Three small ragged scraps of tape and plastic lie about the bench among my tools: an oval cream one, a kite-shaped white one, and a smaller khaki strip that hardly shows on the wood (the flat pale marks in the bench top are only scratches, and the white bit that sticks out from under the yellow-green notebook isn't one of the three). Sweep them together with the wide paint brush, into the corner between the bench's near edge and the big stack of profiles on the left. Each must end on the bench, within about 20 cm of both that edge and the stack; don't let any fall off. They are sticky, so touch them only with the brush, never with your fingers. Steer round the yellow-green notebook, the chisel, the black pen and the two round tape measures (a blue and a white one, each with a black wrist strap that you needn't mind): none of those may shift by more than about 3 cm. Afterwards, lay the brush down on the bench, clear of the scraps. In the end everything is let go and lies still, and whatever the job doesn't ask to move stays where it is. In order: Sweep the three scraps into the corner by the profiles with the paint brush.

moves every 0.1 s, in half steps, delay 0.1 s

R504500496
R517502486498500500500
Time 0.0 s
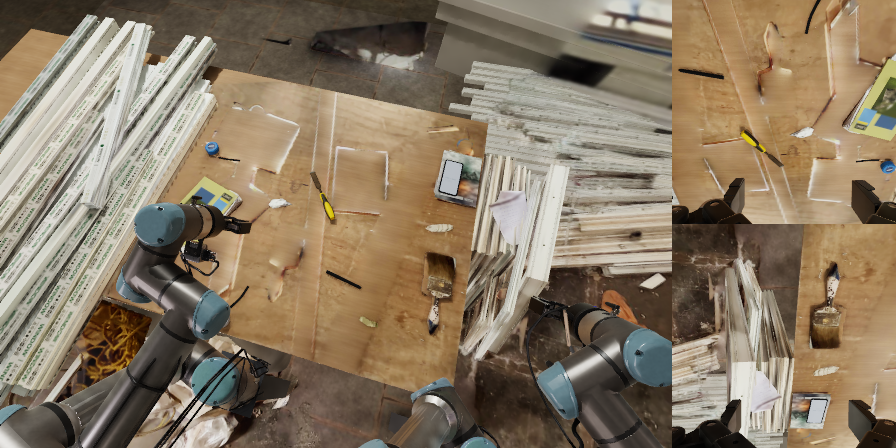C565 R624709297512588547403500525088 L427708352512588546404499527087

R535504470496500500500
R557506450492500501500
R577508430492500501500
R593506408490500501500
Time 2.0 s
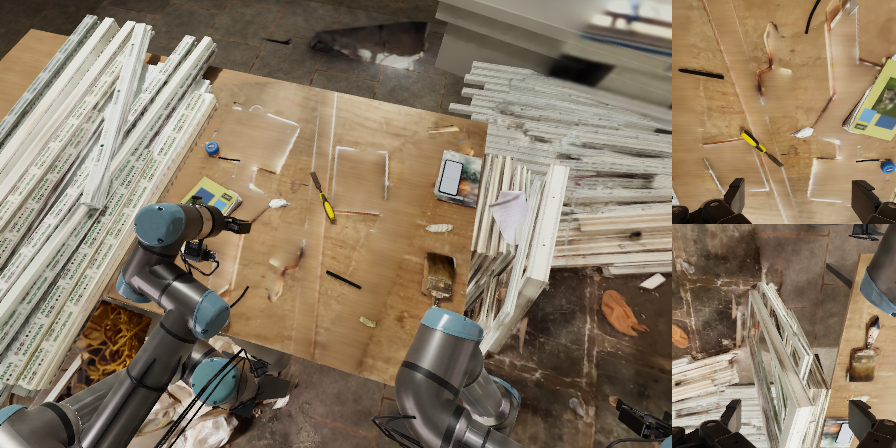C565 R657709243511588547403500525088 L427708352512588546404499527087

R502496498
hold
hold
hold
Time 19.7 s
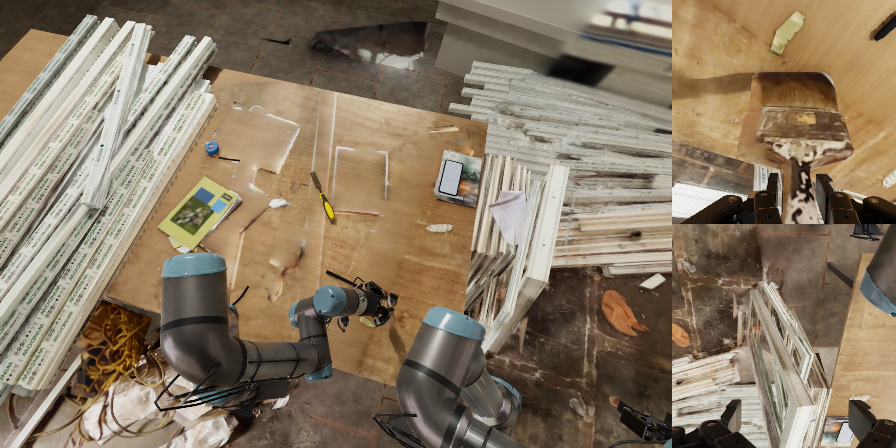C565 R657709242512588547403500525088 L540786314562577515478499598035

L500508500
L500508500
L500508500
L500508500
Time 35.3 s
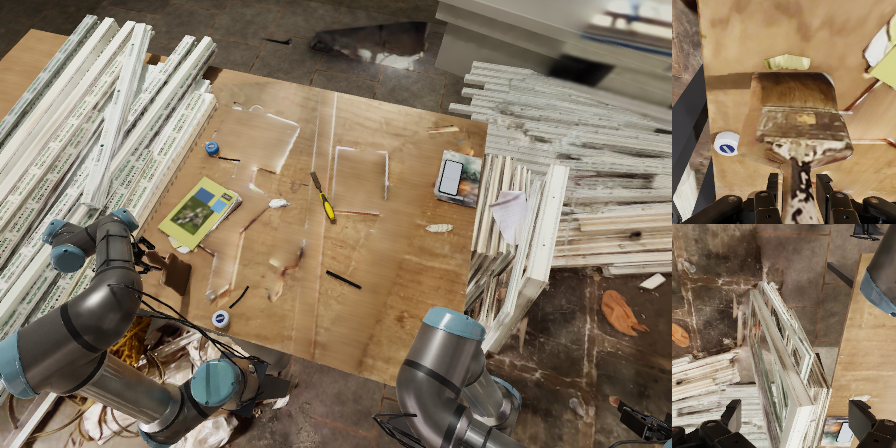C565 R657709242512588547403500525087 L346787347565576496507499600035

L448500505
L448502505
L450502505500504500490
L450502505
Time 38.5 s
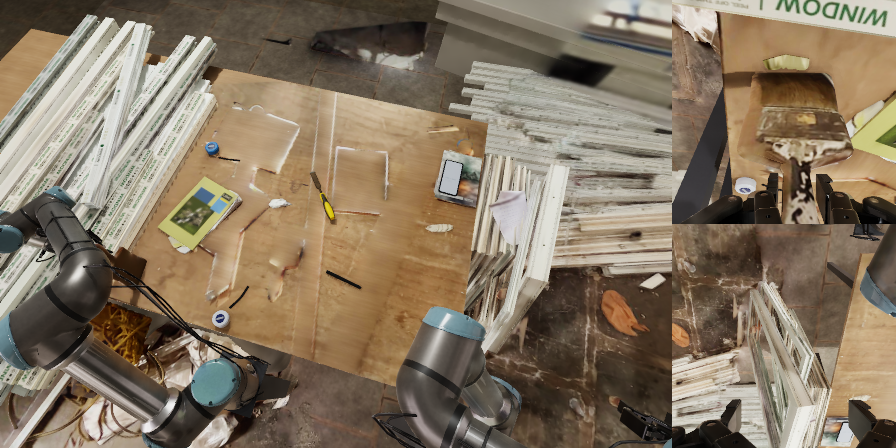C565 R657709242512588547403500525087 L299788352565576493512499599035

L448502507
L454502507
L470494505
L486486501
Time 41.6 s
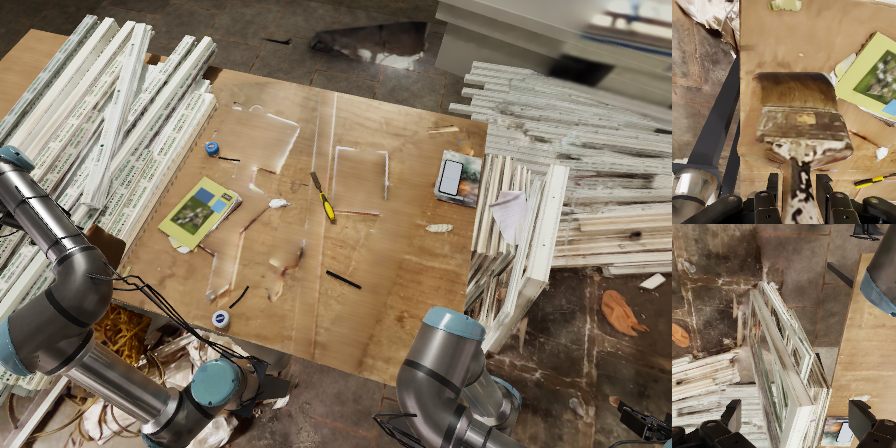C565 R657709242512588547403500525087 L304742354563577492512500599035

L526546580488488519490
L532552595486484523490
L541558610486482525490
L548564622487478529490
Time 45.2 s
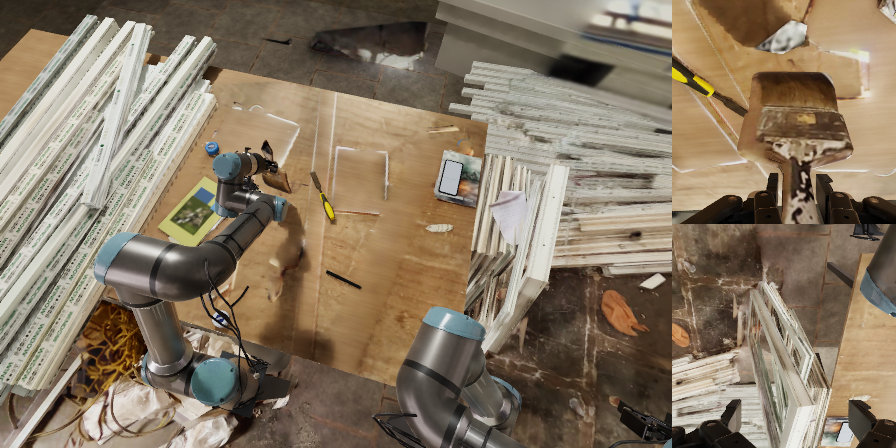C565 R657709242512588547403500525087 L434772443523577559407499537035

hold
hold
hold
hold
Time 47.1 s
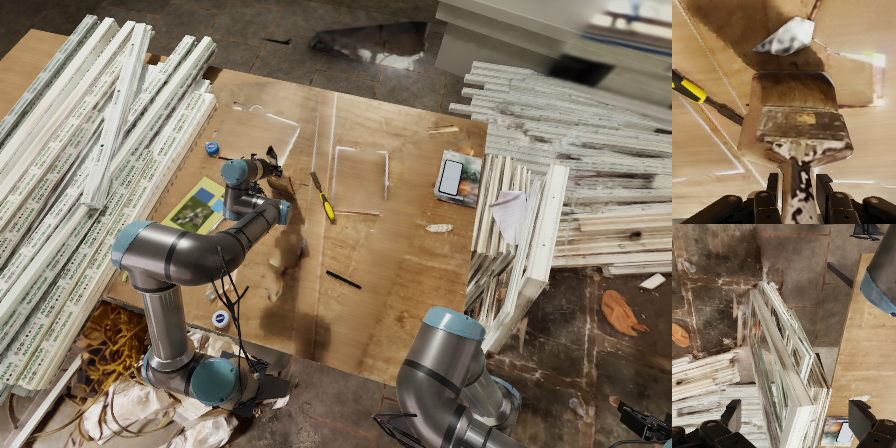C565 R657709242512588547403500525087 L435785447523577560407500536035

L489514475500502500490
L487510467500504500490
L484504461500506500490
L484500457500508500490
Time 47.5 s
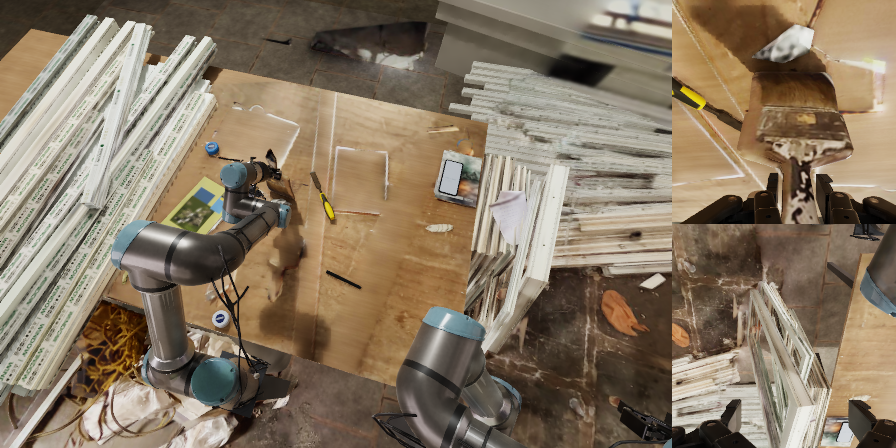C565 R657709242512588547403500525087 L434787444523577559407499537035

L483500455500510500490
L483500453500510500490
L483500453500510500490
L481500454500510500490
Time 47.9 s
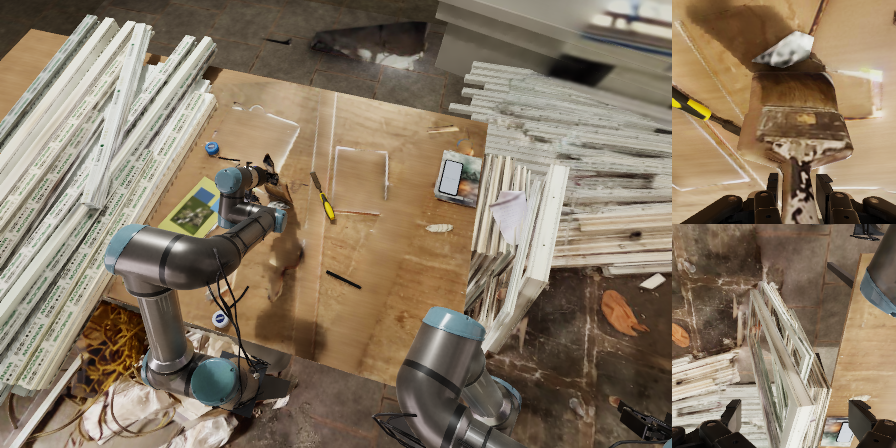C565 R657709242512588547403500525087 L432787439525577559408499540035

L481500454500510500490
L479500454500510500490
L479500456500510500490
L479498456500510500490
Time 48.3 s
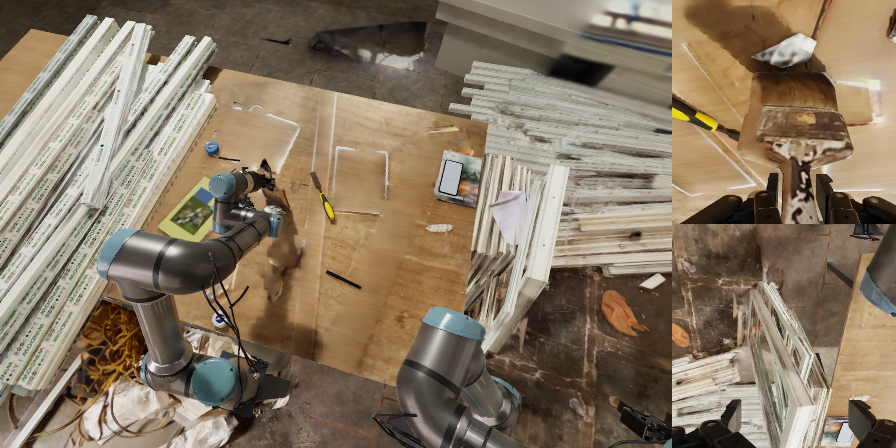C565 R657709242512588547403500525087 L430787433528577558410499544035

L479498456500510500490
L479498456500510500490
L477500454500512500490
L479500456500512500490
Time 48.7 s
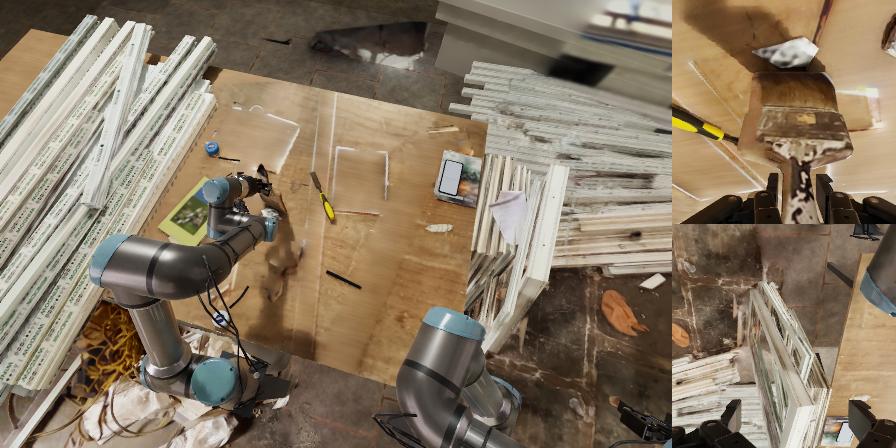C565 R657709242512588547403500525087 L428787428530577556412499548035

L477500456500510500490
L477500456500510500490
L475500456500508500490
L475500456500508500490
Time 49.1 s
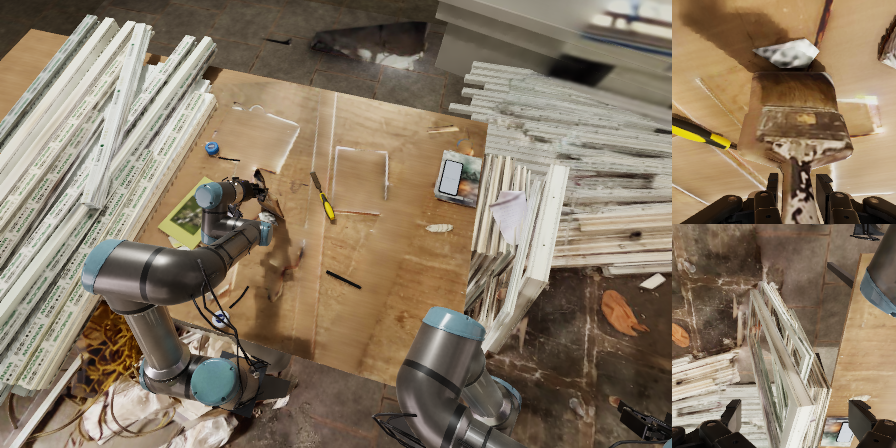C565 R657709242512588547403500525087 L425787423532577555414499551035

L473500456500508500490
L474500458500508500490
L474500458500508500490
L476500458500508500490
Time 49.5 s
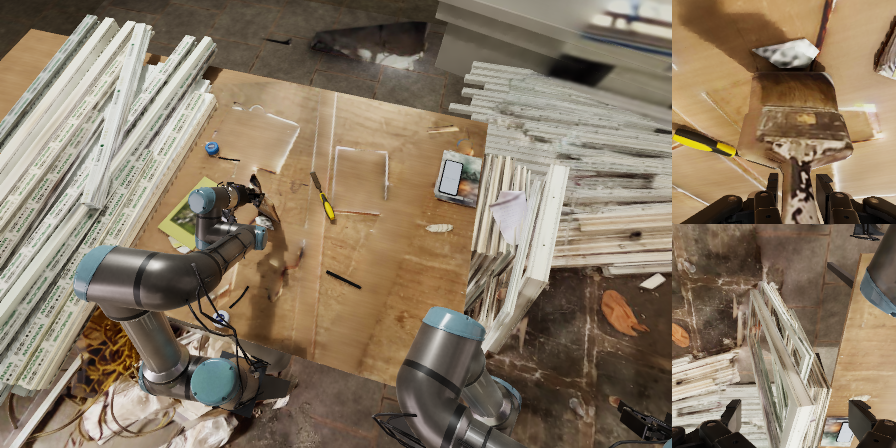C565 R657709242512588547403500525087 L422787417534577554416499554035

L474500458500508500490
L474500458500508500490
L474500458500508500490
L472500459500508500490
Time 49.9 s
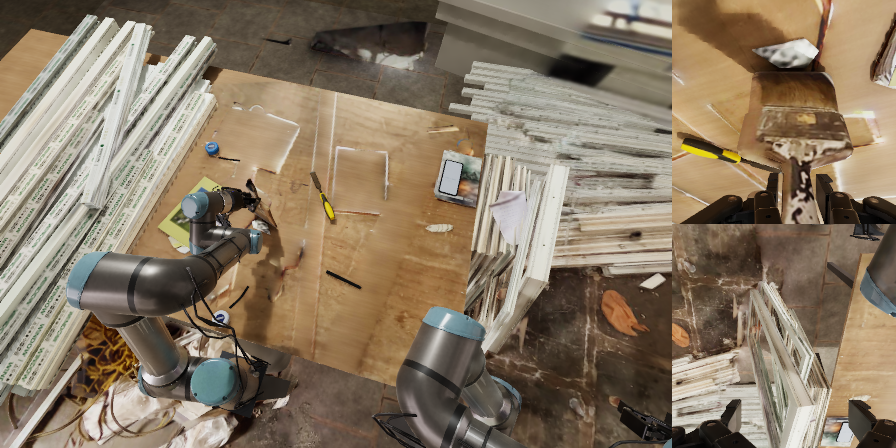C565 R657709242512588547403500525087 L419787412536577553418499557035

L472500459500508500490
L472500459500506498490
L472500459500506498490
L472500459500506498490
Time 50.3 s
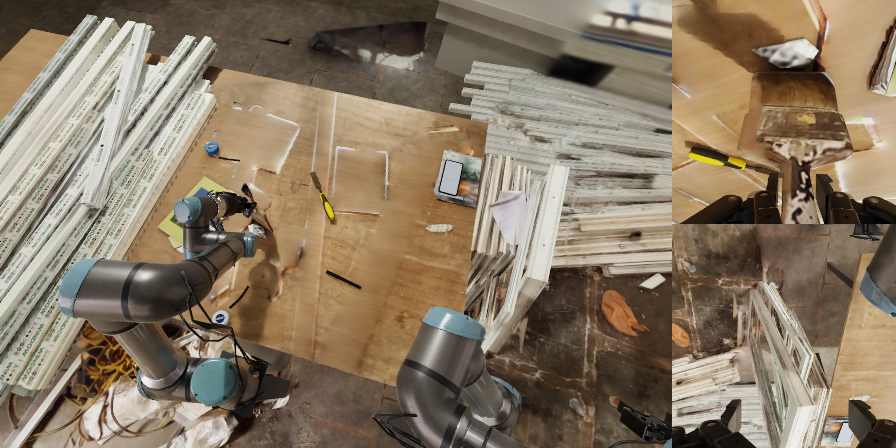C565 R657709242512588547403500525087 L416787408537577552420499559035

L472500459500506500490
L472500459500506500490
L470500459500506500490
L470500461500506500490
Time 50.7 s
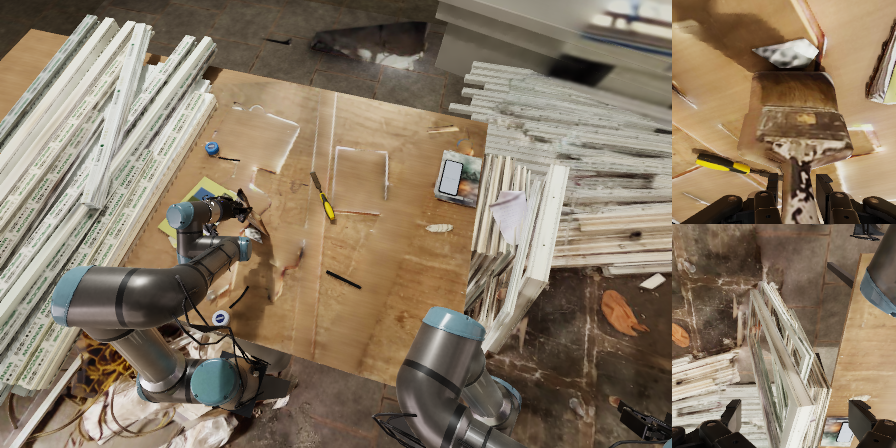C565 R657709242512588547403500525087 L413787403539577551421499561035

L470500461500508500490
L470500461500508500490
L470502459500508500490
L470502461500506500490
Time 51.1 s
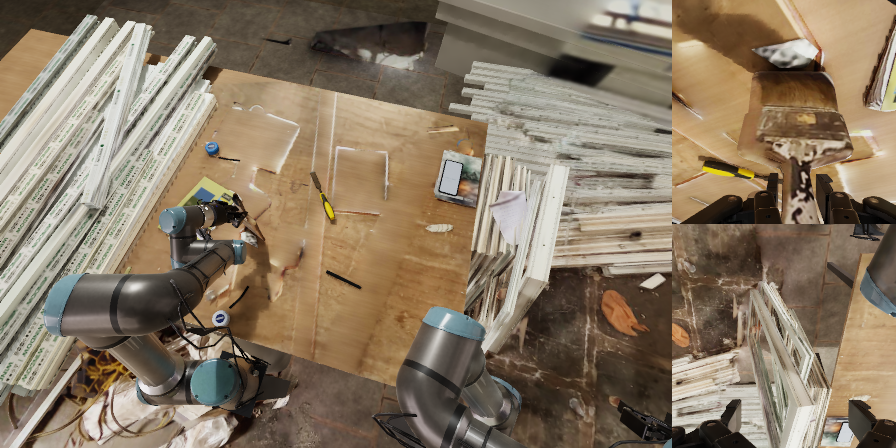C565 R657709242512588547403500525087 L409787398540577550423499563035

L470502461500506500490
L470500461500506500490
L468500461500506500490
L468500461500506500490
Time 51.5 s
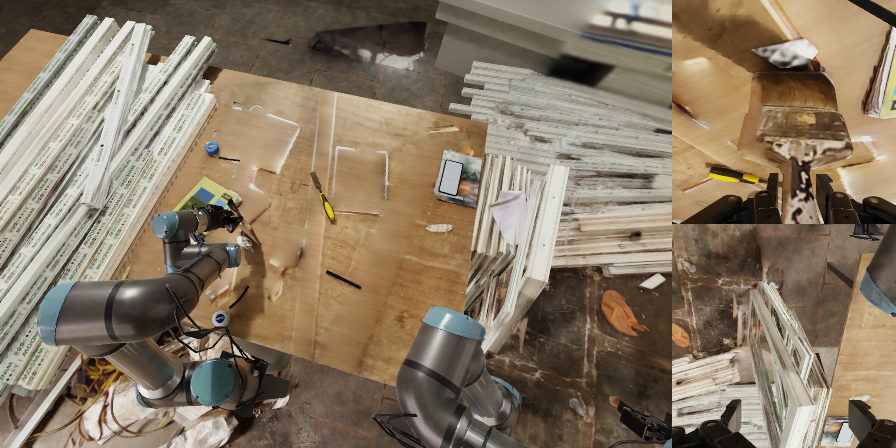C565 R657709242512588547403500525087 L405787393541577549424499565035

L468500461500506500490
L468500461500508500490
L468500461500508500490
L468500463500508498490
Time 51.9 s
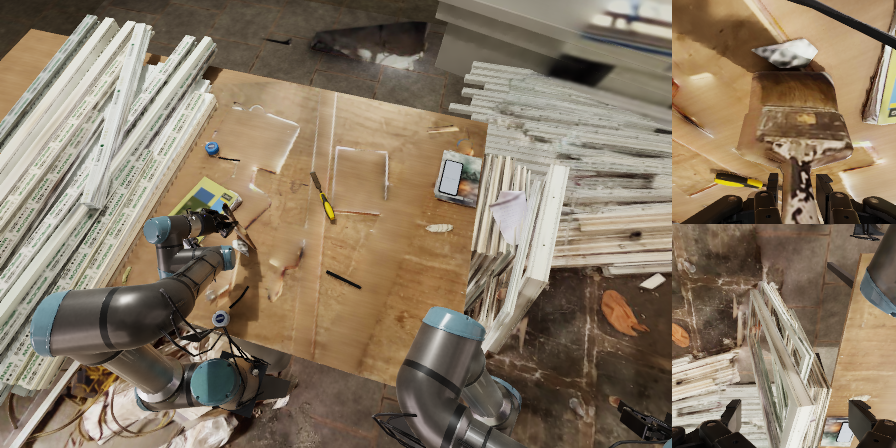C565 R657709242512588547403500525087 L401787389542577548426499567035

L468500463500508498490
L468500463500508498490
L466500463500508500490
L466500463500508500490
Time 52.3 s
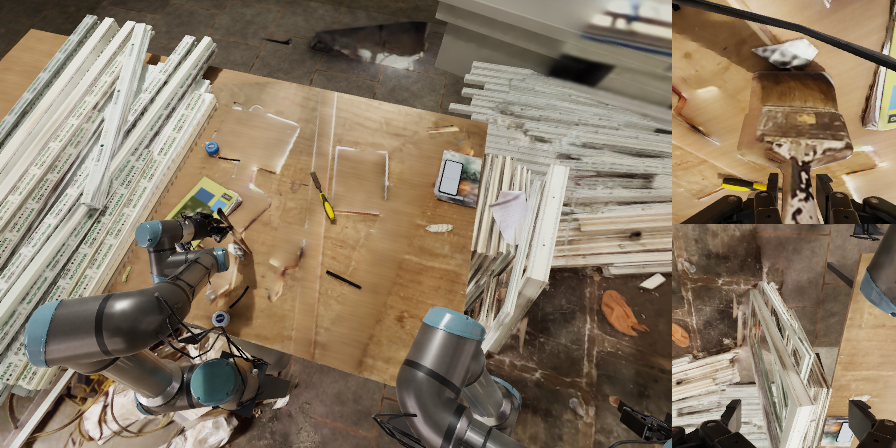C565 R657709242512588547403500525087 L398787384544577546428499570035

L466500463500508500490
L466500463500508500490
L466500463500508500490
L466500463500508500490
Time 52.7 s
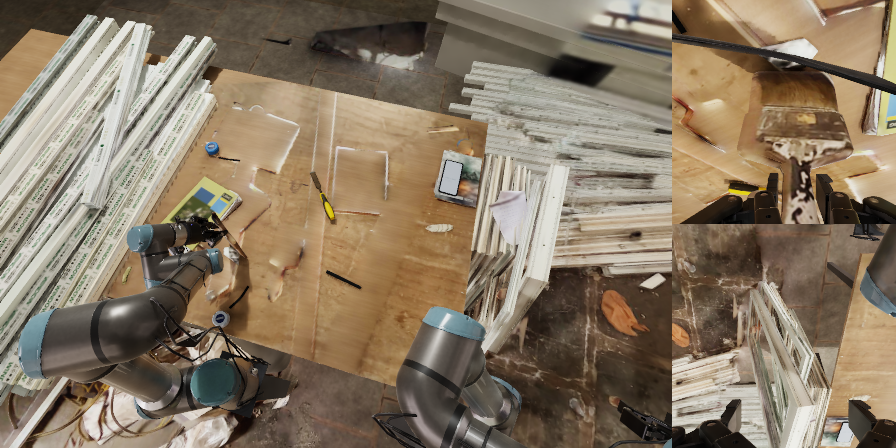C565 R657709242512588547403500525087 L394787380546577545431499572035

L466500463500508500490
L464500465500510500490
L464500465500510500490
L464500465500510498490
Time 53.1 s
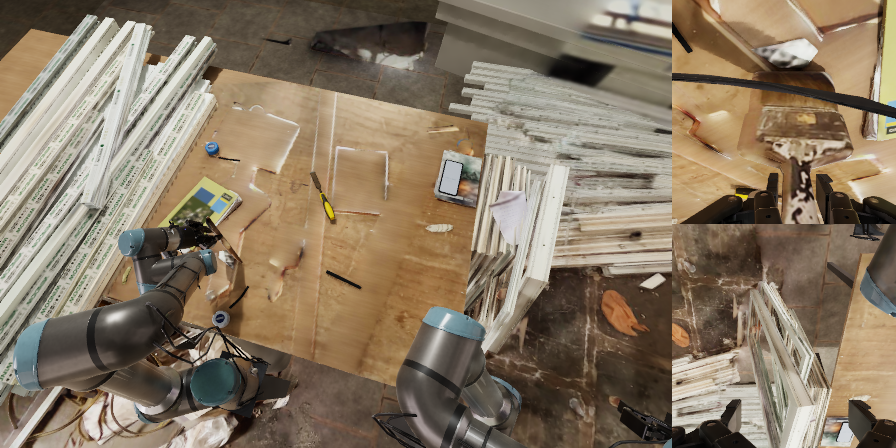C565 R657709242512588547403500525087 L390787375547577543433499574035

L463500468500510498490
L463498468500510500490
L463498468500510500490
L465498469500510500490
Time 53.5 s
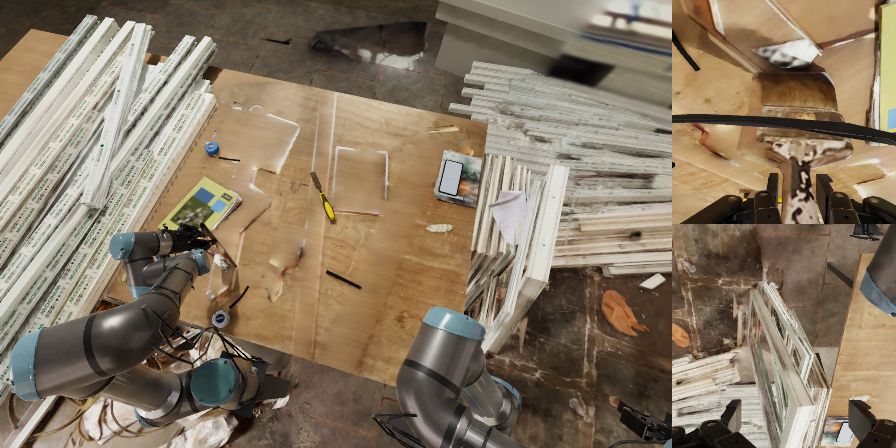C565 R657709242512588547403500525087 L385787371549577541436499577035

L463498470500512500490
L463498470500514500490
L461498470500514500490
L461498470500514500490
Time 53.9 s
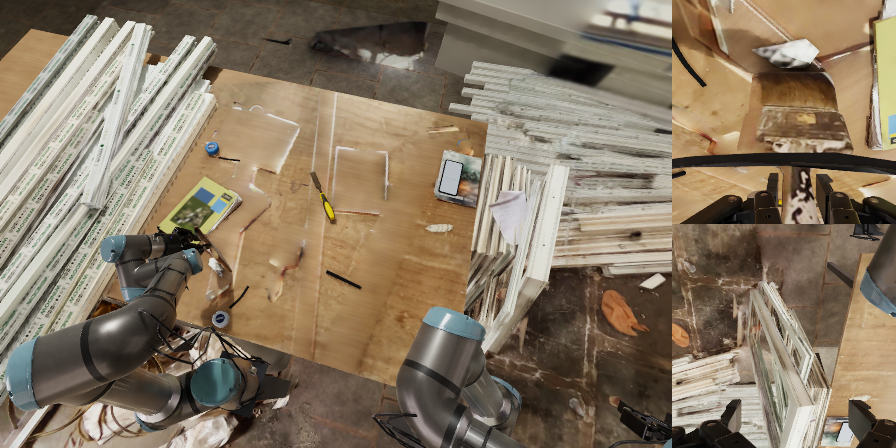C565 R657709242512588547403500525087 L381787367551577539440499580035

L461498472500514500490
L461498472500514500490
L459496472502516498490
L461498472502514498490
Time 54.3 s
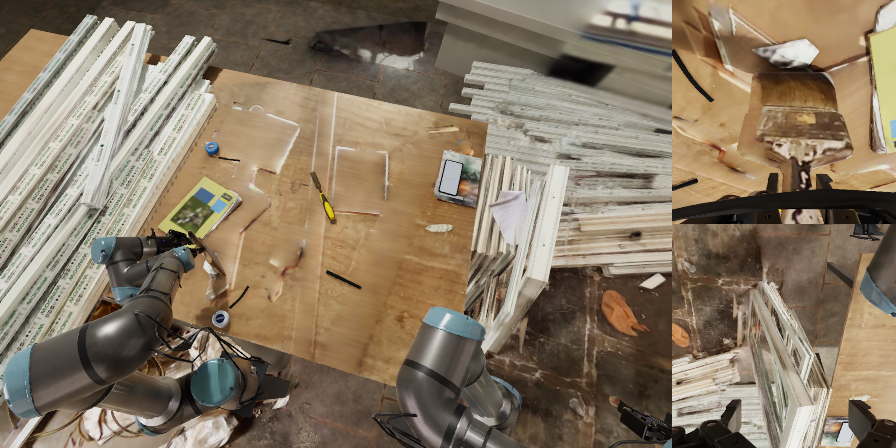C565 R657709242512588547403500525087 L376787363553577535445499584035

L459498472502516498490
L459500472500518500490
L459500474500518500490
L457500474500520500490
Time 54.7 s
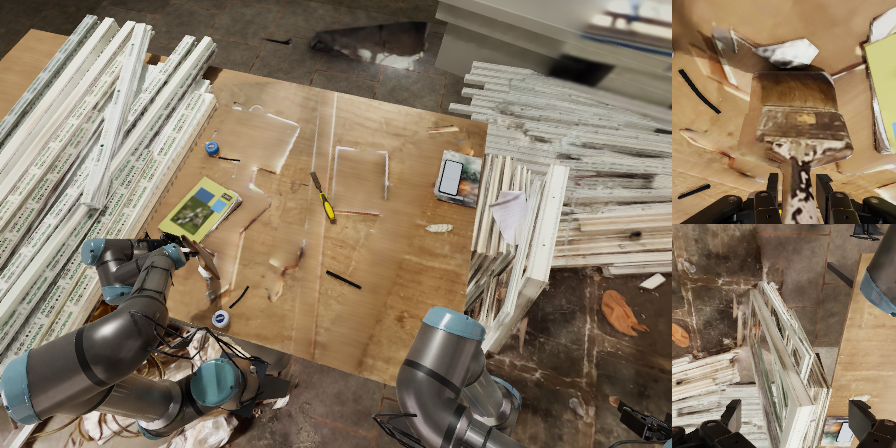C565 R657709242512588547403500525087 L372787360555577532451499587035

L457500474500520500490
L457500474500520500490
L457500476500522500490
L455500476500522500490
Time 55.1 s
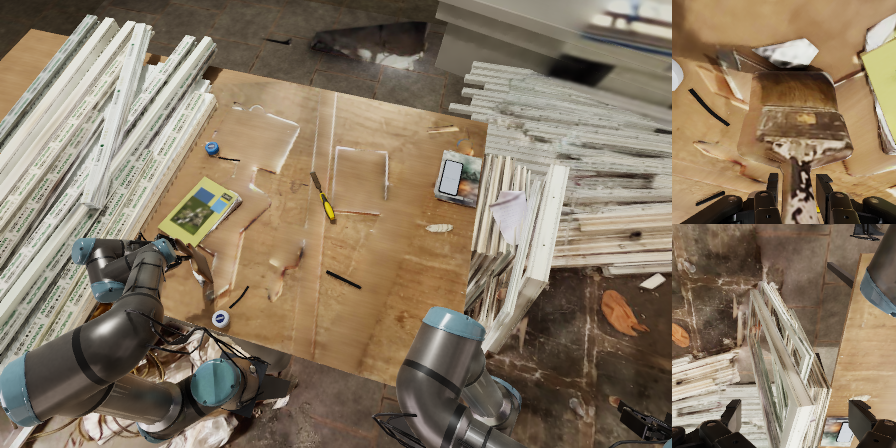C565 R657709242512588547403500525087 L367787357558577527458499591035

L456500478500524498490
L454500479500524498490
L456500478500524498490
L454500481500524500490
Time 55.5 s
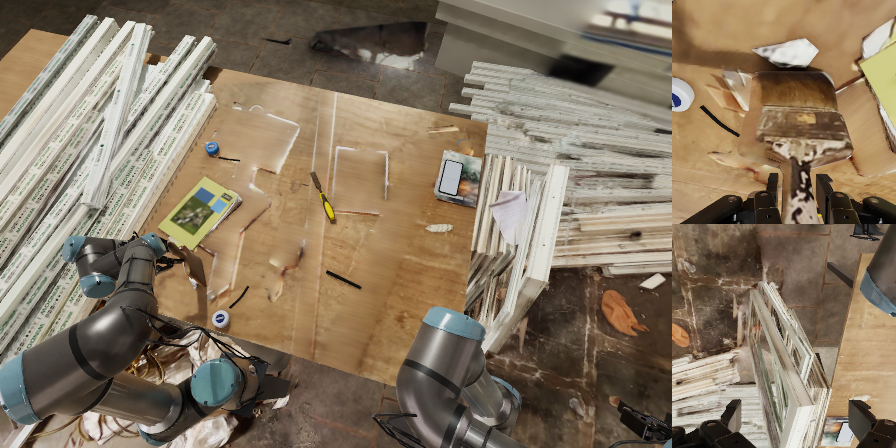C565 R657709242512588547403500525087 L362787354560577522467499594035

L454500481500522500490
L452500483500522500490
L452500485500522500490
L450500485500522500490
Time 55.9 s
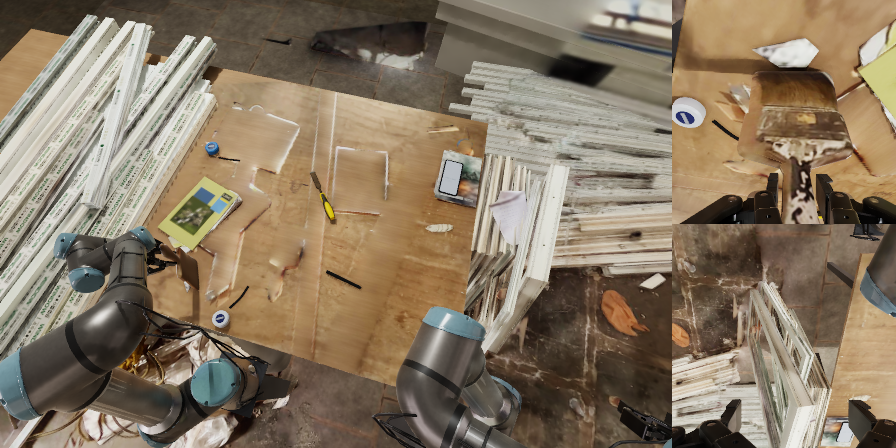C565 R657709242512588547403500525087 L356787351562577516476499597035

L452500485500522500490
L452500487500520500490
L451502489500518498490
L451502491500518498490
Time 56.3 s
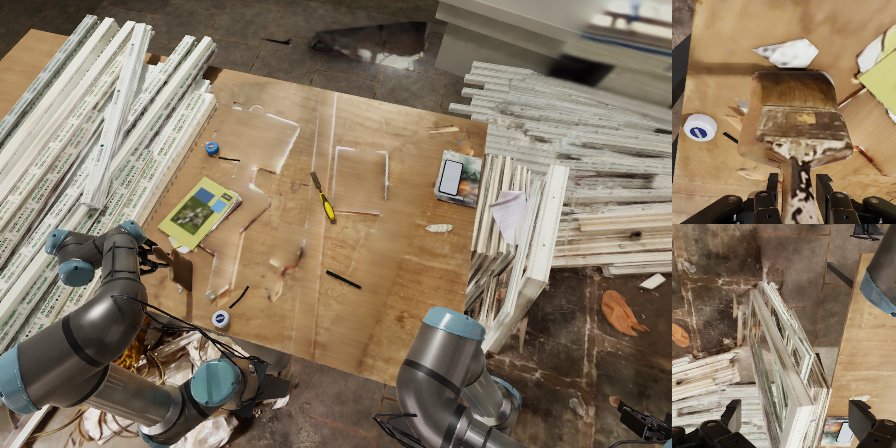C565 R657709242512588547403500525087 L351786350563577510485499599035

L449502493500516498490
L449502493500516500490
L449500493500516500490
L449500493500516500490
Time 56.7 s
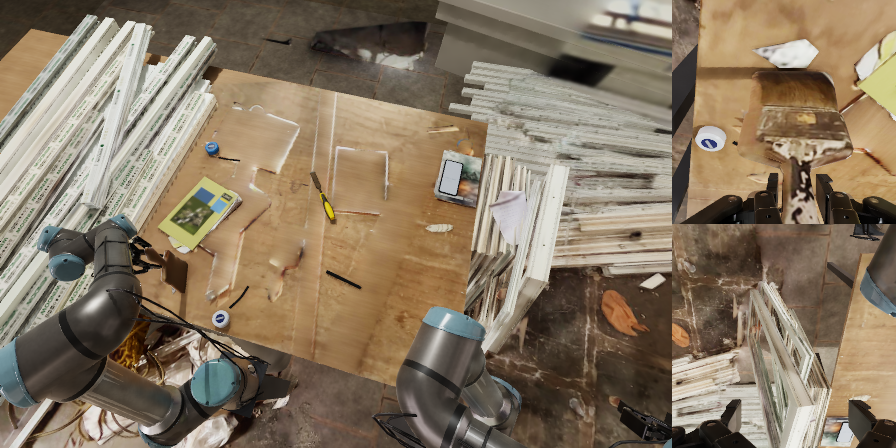C565 R657709242512588547403500525087 L345787349564577506492499600035

L449500493500516500490
L449502495500514500490
L449502497500514500490
L449502497500512500490
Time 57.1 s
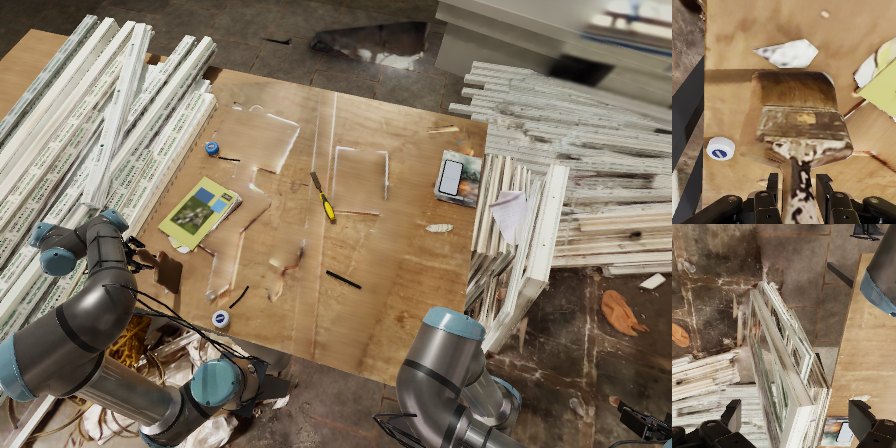C565 R657709242512588547403500525087 L339786348564577502499499600035

L450502499500512500490
L448502499500510500490
L448502499500510498490
L448502499500510498490
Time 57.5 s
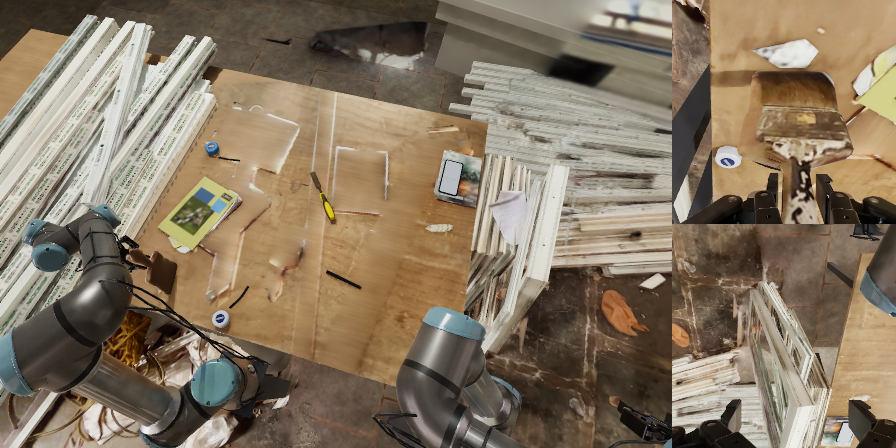C565 R657709242512588547403500525087 L333787348564577498504499600035

L450502499500510498490
L450500501500510500490
L450500501498508500490
L448500503498506500490
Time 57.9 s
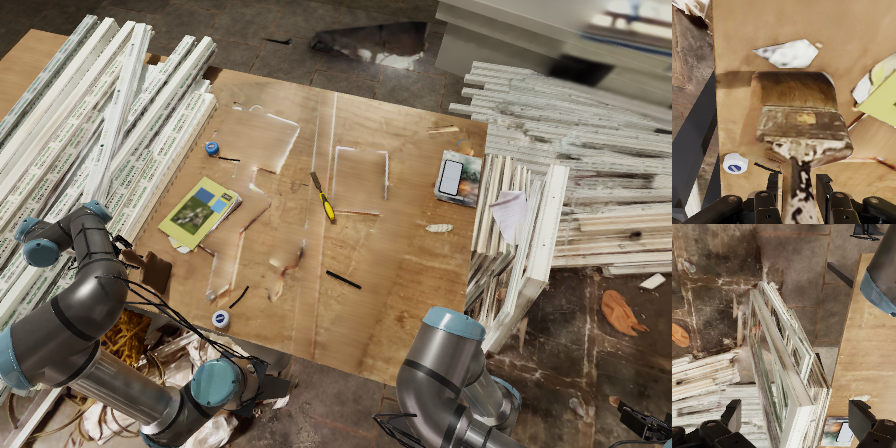C565 R657709242512588547403500525087 L327787347564577496508499600035

L448502503
L448502505500504500490
L448502505500504500490
L448502505500506500490
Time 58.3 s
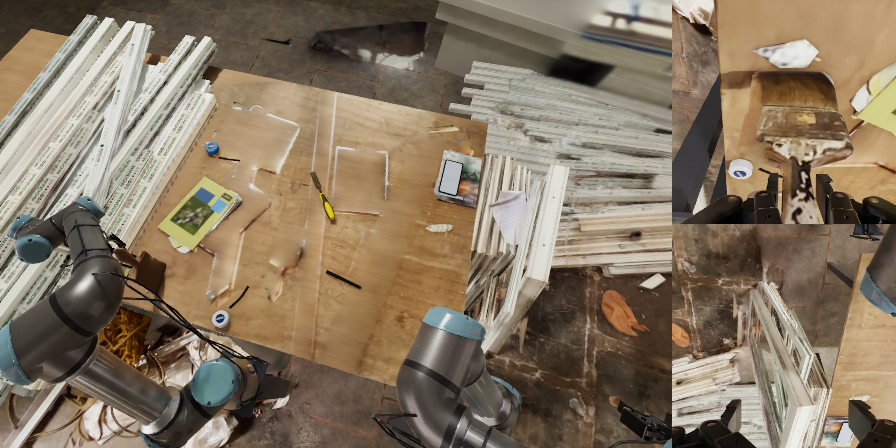C565 R657709242512588547403500525087 L321786348564577494510499599035

L450502503
L450502505
L450502505
L450502505
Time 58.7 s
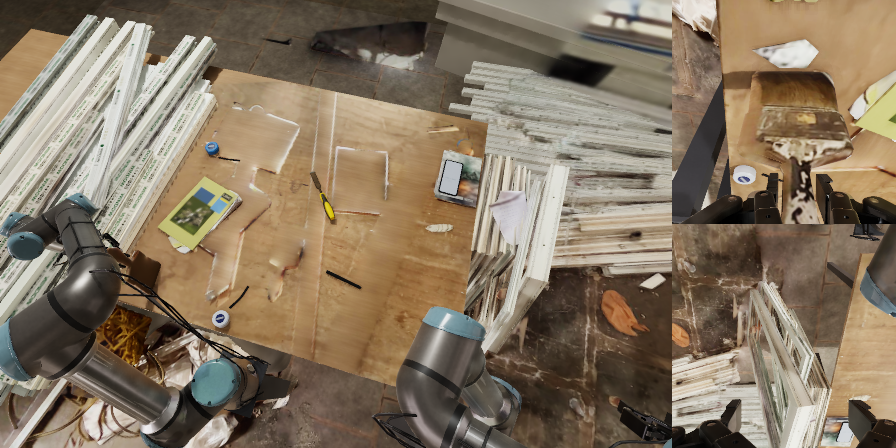C565 R657709242512588547403500525087 L315786348563577493512499599035

L448502505
L448502505
L448502505
L456502504
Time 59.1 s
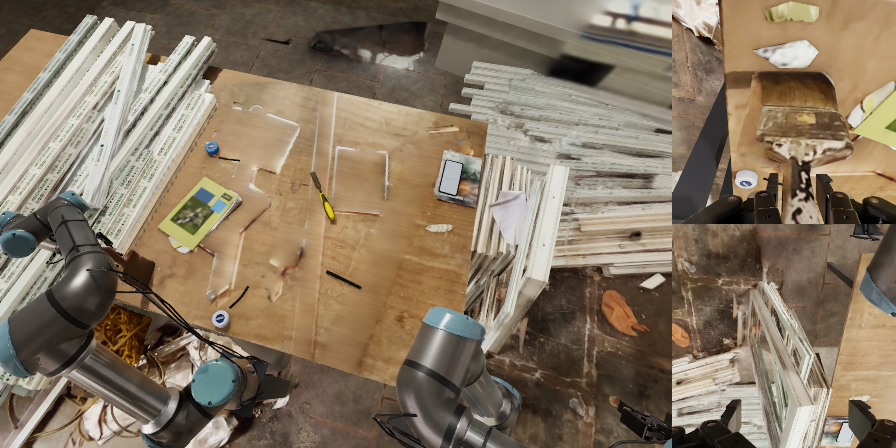C565 R657709242512588547403500525087 L309786349563577492513499599035

L474494503
L490486501
L508448499
L522410498
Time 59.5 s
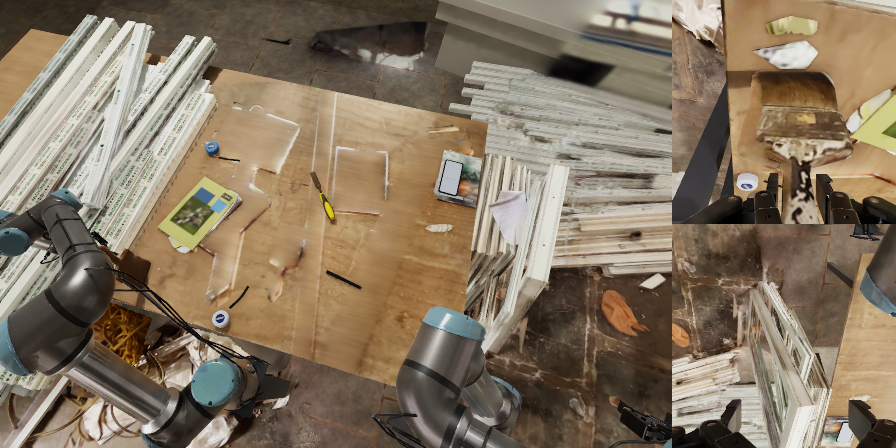C565 R657709242512588547403500525087 L306786349563577492513500599035

L530368497
L536336498
L542318496
L532356497
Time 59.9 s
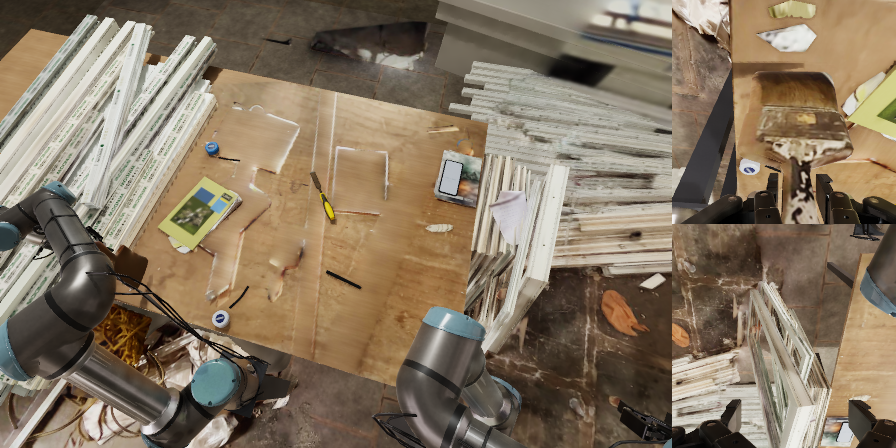C565 R657709242512588547403500525087 L309772349564577492513500599035

L536352496
L542348496
L548334495
L540366496
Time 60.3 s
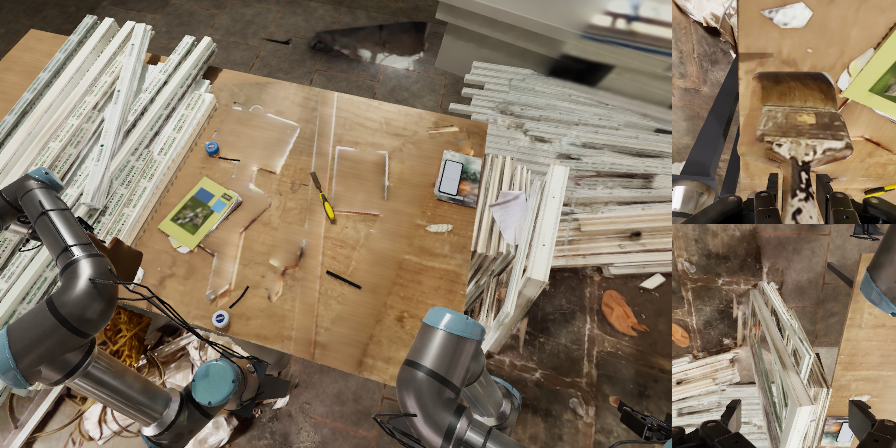C565 R657709242512588547403500525087 L313754349564577492513500599035

L530404497
L518444498
L508470499
L504486500
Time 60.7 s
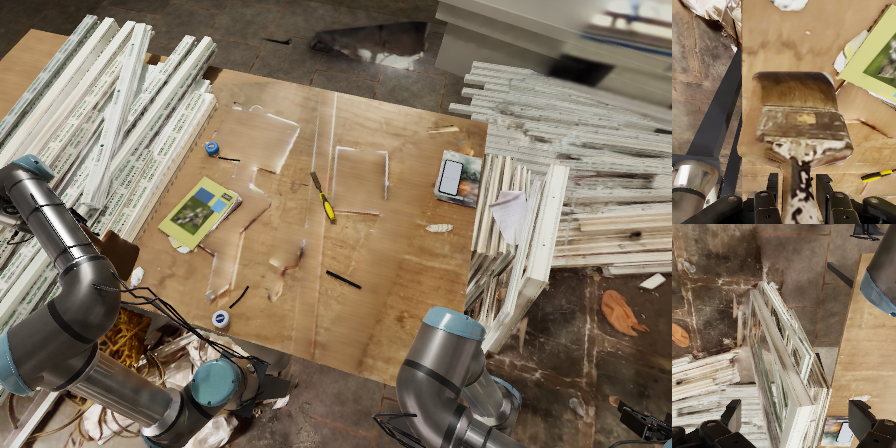C565 R657709242512588547403500525087 L317741348564577492513500599035

hold
L496506502
L496510502
L496512502
